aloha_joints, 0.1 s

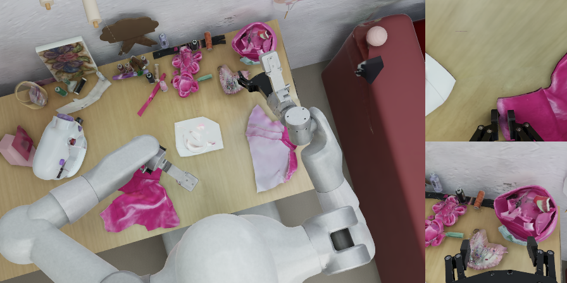R joints -8 20 -1 -127 31 61 -10, 458 -221 188, 80 14 -59, 15 -99 -2, 71. L joints -67 38 104 -102 16 20 -66, 317 123 12, 0 0 -100, -66 76 0, 12. Camera 149 -8 1484, 12 -3 -99, -30 -95 0
[-1.167, 0.656, 1.815, -1.778, 0.283, 0.354, -1.144, 0.17, -0.146, 0.351, -0.014, -2.212, 0.535, 1.068, -0.175, 1.00]

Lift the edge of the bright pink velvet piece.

[-1.183, 0.650, 1.844, -1.775, 0.264, 0.360, -1.118, 0.00, -0.146, 0.351, -0.014, -2.212, 0.535, 1.068, -0.175, 1.00]
